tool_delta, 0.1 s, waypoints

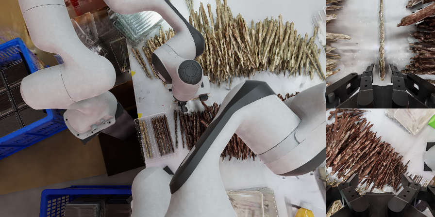R 279 685 69, 1 100 -3, -77 -1 -64, 85. L 69 975 222, -2 100 -2, 14 -1 -99, 29. Camera 994, 0 98 19, 100 0 0

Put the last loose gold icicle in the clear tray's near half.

L508501506501502498499
